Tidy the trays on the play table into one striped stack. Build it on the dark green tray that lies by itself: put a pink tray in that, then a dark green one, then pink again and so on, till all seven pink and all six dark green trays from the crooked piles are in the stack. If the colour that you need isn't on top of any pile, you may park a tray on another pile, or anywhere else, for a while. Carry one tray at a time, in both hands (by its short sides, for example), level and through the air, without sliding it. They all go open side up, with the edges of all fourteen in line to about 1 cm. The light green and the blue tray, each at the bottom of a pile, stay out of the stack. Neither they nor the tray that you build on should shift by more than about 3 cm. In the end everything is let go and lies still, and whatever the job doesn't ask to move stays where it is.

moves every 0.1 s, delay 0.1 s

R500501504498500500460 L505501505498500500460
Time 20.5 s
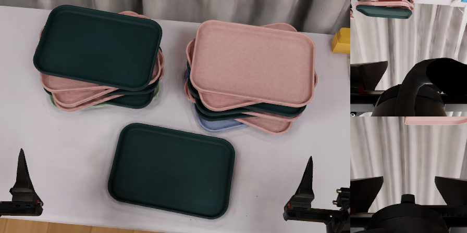C563 R572662317508506599400498509084 L445661319501506600400504501084

R501502507496500501460 L510502510496501500460
R502500517491500502469 L522501522493501500469
R504499525488500503488 L532500532490501500488
R504500534485500504500 L542500542487501499500
R504502539482500505500 L547501548484501499500
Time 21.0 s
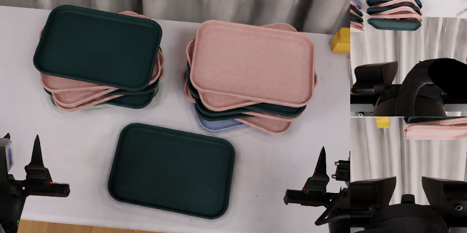C563 R573666325508527596400497510040 L459665331505526596400502505040

R504504541480500505500 L552506549482502499500
R504508540478500506500 L552511547480502499500
R504513540476500506500 L552516545478503500500
R504515539476500506500 L552517544477503500500
R504516539476501506500 L553520542476504501500
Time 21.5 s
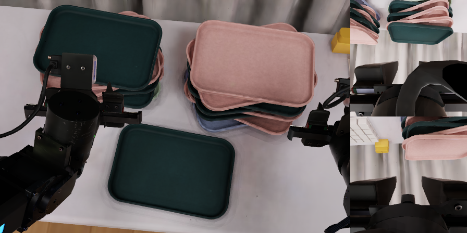C563 R575669346505559581401493511040 L485667355510554584401504509040

R504517539475501506500 L553522540476504501500
R504520538475500505500 L552525538476504501500
R504522537475500505500 L552526537475504501500
R504525534476501505500 L548529533476504502500
R504526531477501505500 L544532529477504502500
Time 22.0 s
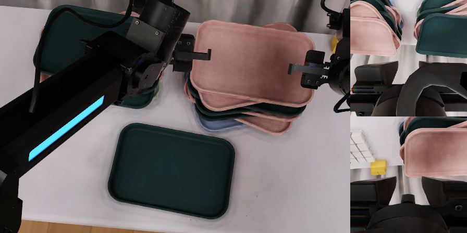C563 R577675364501582557401491514040 L510673375515576563401508514040

R503527523480501505500 L533534520480503502500
R502528516484501504500 L523535513483502503500
R501523507490501503500 L511530504489501503500
R501519503494501502500 L503526497492500502500
R501511501497501501500 L501516498496500501500
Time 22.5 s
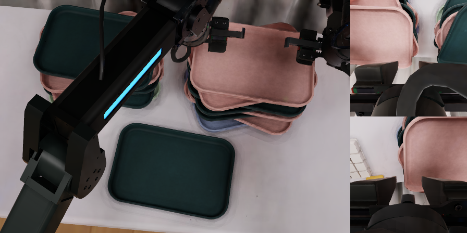C563 R578685374497593536402490516040 L524685384515589543402509516040

R501507500 L501510500
R501505500 L499509499
R500505500 L499509498
R501504500 L499509498
R501504500 L500506500
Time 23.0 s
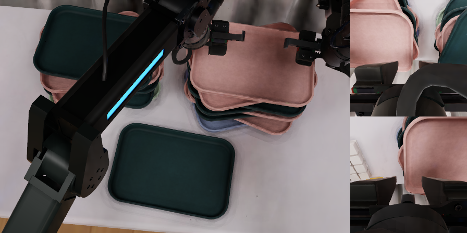C563 R578686375496593535402490516040 L524686384515589542402509516040

R501504499 L500504500
R500502499 L499505499
L499504499
hold
hold
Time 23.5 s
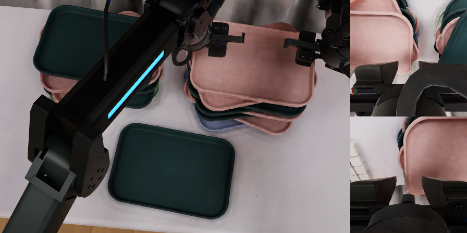C563 R578687375496594535402490517040 L524687383514590542402509516040

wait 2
R501507499 L498505501
R503513498 L496511500
R503515500 L497512501
R501514502 L500506504
R500511503 L501503503
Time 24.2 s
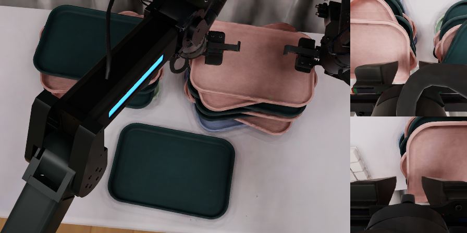C563 R579692374496594534402490518040 L523694383514590540401508515040

R500509502 L500502502
R500504502 L500499502
R500501502 L500498501
R500500501 L499498500
hold
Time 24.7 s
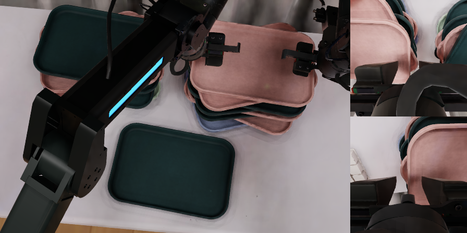C563 R579695374496594534402490518040 L523695383515590542402509515040

hold
L499498500
hold
hold
hold
R500499500500500500460 L499499500500500500460
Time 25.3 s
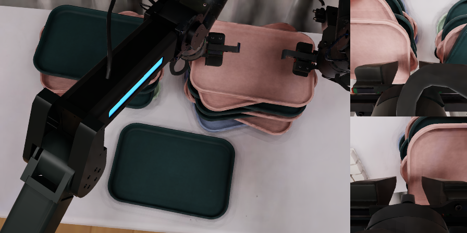C563 R579695374496594535402490518040 L523695383515590542402509515040

R500499500500500500460 L500499500500500500460
R499500500500500500474 L500499500500500500474
R500500500500500500493 L500500499500500501494
R501500500500500500494 L500500500500500501494
R501500500500500500494 L500501500500500501494
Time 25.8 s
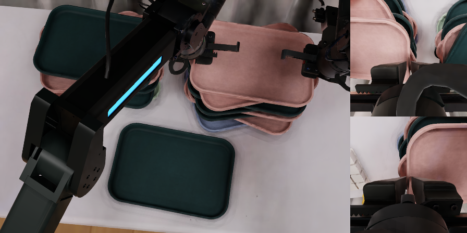C563 R578695374495594535402488517006 L523694384515590542402509515006

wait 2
R501499500 L501501500
hold
R501494500 L500496500
R501489500 L500490500
R494484491 L494485491
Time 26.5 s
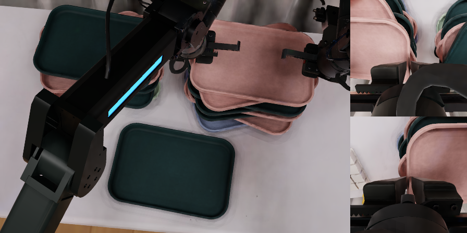C563 R578693374495594534402488517006 L523693384515590541402509515006

R488481482 L488482482
R475484469 L475485469
R466489461 L466489462
R459493455501501500494 L459493457502501501494
R456493453 L457493456
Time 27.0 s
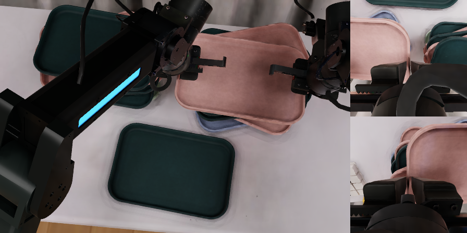C563 R569689360496594533402490518006 L513689369515591540402509515006

R455492452 L456491455503501500494
R455492451502502501494 L456490455503502500494
R457495453 L457493457
R459498453 L459497457
R469515464 L469513467
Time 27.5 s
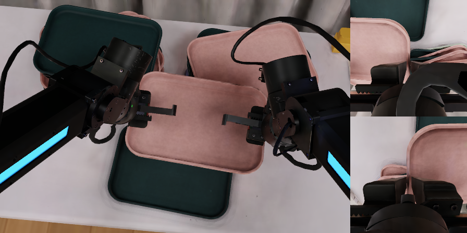C563 R547686336496594534402490518006 L492687346515590540402509516006

R477530474 L477528477
R488547487 L487544490
R493555496 L493551499
R498550504 L497547507503501501494
R499541507 L498538510503501500494
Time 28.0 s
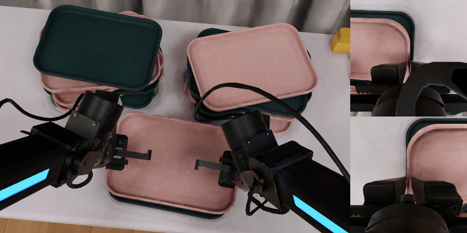C563 R539706325496594533402490519006 L485707336515591539402509517006

R500526508 L498523510504500500494
R500516506 L499514507
R501506504 L499504505
R500502502 L499500503
L498498502
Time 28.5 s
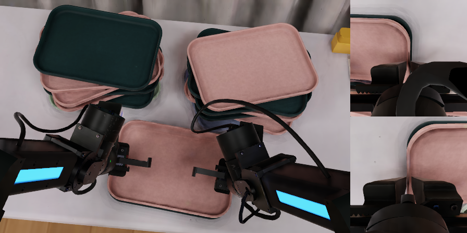C563 R539716327497594535402489519006 L485717338516590541402509518006

L498498502
L498498502
L498498501
L499499501
L498499501
L499499501
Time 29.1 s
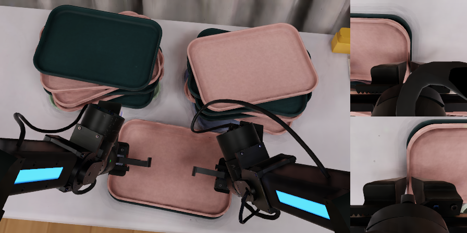C563 R539716328496594535402489519006 L485717338516590541402509518006

hold
R500504499 L498503501
R499508500499501500494 L497507501
R499509500 L498508501
R501508499 L500507501
R502504499 L501504501
R502502499 L501502501
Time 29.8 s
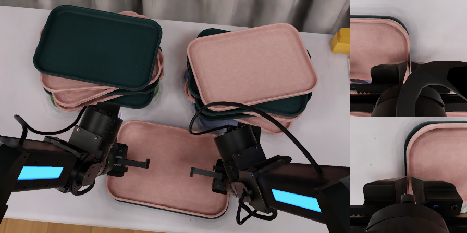C563 R538719328496594535403488520006 L484718339515589542402508518006

R502502499 L500502500
R502502499 L500503500
R502502499 L501502500
R502502499 L500502500
R502502499 L500502499
R501502499 L500502499
R501501499 L500502499
R501501498 L500502499
R501502498 L500502499
R501502498
R501501498 L500502499
R501501498499500499534 L500501499499500501534
R501501498499500500534 L500500499499500500534
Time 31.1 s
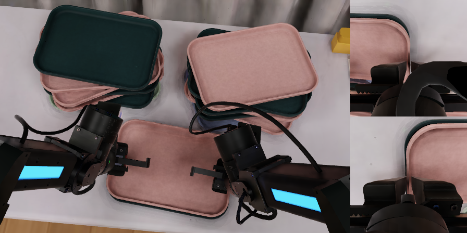C563 R538719328496593535403488520010 L484719339515589542402508518010

R501495497499500500526 L501495497498500500525
R497487500500499502507 L503488497498501499507
R493471505 L501471503
R490458510 L499459507
R482448523502499502500 L489450519
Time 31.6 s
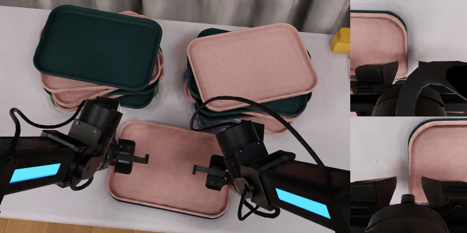C563 R539713328498594534403491521039 L483713340513590542402506517039

R476448530502499501500 L482449527497501498500
R470453540502500500500 L474455536495501499500
R468461545502501500500 L472462539494502499500
R466471548 L468473543494503499500
R464475551502501500500 L467480545494503499500
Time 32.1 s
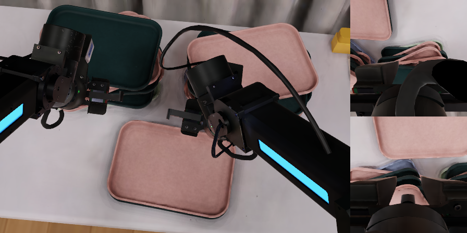C563 R525691350498592538402490519039 L469690362512591540401506516039

R463484553503501500500 L468487547494503499500
R462489554503501500500 L468492548495503499500
R464497551502501500500 L471499545495503498500
R467501547502501500500 L473504541495503498500
R474507536 L481510531495503497500
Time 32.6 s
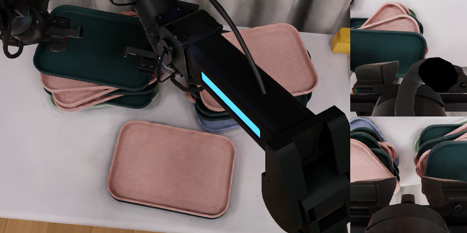C563 R508688376499590543403490520039 L451688389511593535402505517039

R480510528501501500500 L486513523496502497500
R488510515 L496511511497502497500
R493509507 L501509504498502497500
R495503503 L505504501499502497500
R496498503 L506500500499501497500
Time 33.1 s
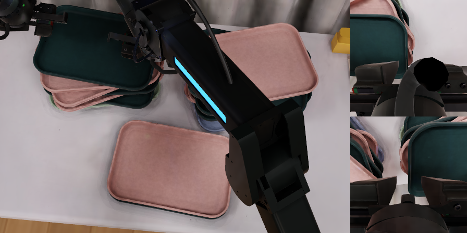C563 R503694383501591542403491520039 L446693395511594532402505518039

R496496502 L506498499499501497500
R496496502 L506498499499501497500
R497496502 L506499499500501497500
R498498501 L506500498500500497500
L504498500
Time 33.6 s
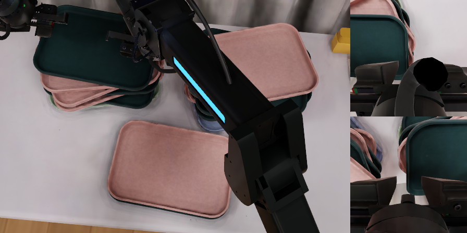C563 R502693384500590543403490521039 L446694395512595530402506518039

L503494502
L502495501
L502498500
hold
hold
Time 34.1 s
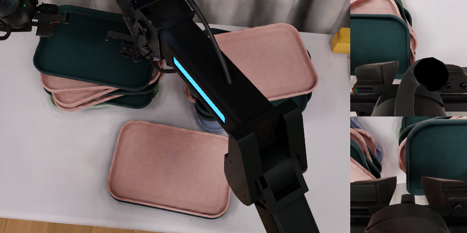C563 R502693384500590543403490521039 L447693395513594531402508518039

hold
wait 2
R500508500 L499506500
R501516500 L499514501499501499500
R502517500 L499515501
R501511501 L499516500
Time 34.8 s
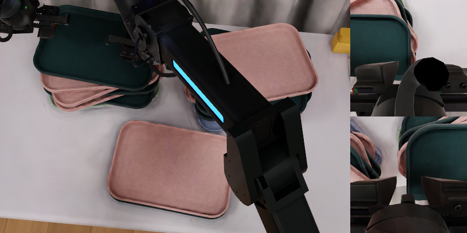C563 R502697384500590543403490521039 L448695395514594531402508518039

R501505502 L498512499
R501502501 L498507500
L498505500
R502501500 L498505500
R502501500 L498505499
R502501500 L498505499
R502501500 L499504499
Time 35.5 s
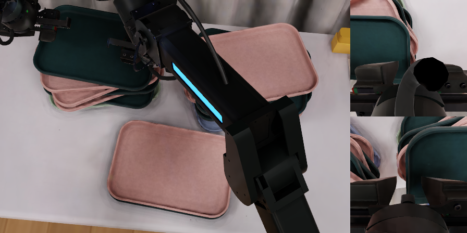C563 R502698384499590544403489520039 L447697395514594531402509519039

L500503500
hold
hold
hold
hold
R500500499500500500460 L500500499500500500460
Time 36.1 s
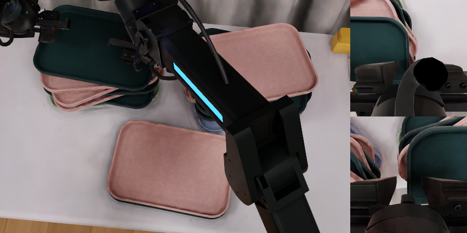C563 R502698384499590544403489521039 L447698395514594531402509519039

R500500499500500500460 L500500499500500500460
R500499500500500500474 L500500500500500500474
R501500498500500500494 L499499501501499501494
R500500498500500500494 L499499500501500501494
R500500499500500500494 L499499501501500501494
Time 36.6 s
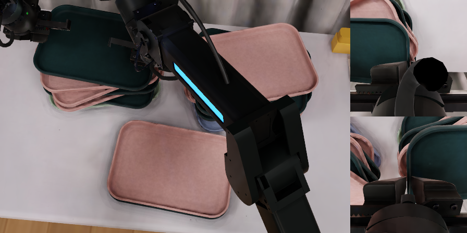C563 R502698385499590544403489521006 L447699395515594530402510519006

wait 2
L499499500
R500499499 L499498500
R500494499 L499493501
R500489499 L499489500
R507482488 L506482489
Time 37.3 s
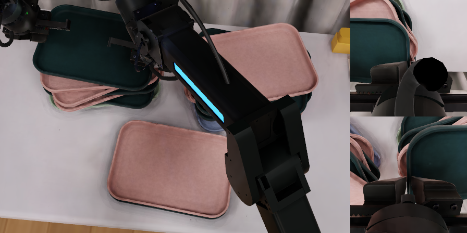C563 R502697384498590544403488521006 L447697395514594530402509519006

R513477477 L513478478
R524476465 L523476466
R530480457 L530479458503499500494
R536485452 L536485452
R537487451 L536487451503499500494
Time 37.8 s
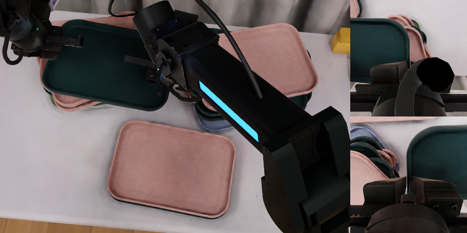C563 R512690366499591542403489521006 L457690377515595528402509519006

R538488450503499499494 L537488450503498500494
R537489450503499499494 L537489449503498500494
R538492450 L536492449503498500494
R537494449 L536494449503498501494
R532505457 L530506457
